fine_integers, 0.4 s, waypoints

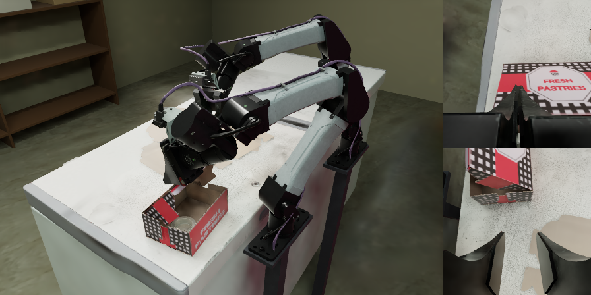R 276 169 182, -13 83 -54, 99 11 -7, 39. L 202 404 184, 86 13 -49, 14 -99 -2, 0. Camera -284 844 651, 52 -68 -52, -80 -60 0
27609,16913,18157,-15327,-16436,-7562,3860,20242,40436,18426,-26339,-1632,-15330,0

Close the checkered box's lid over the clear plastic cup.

27586,16891,18135,-15338,-16434,-7541,3983,18107,39510,16373,-26595,-2105,-15174,0
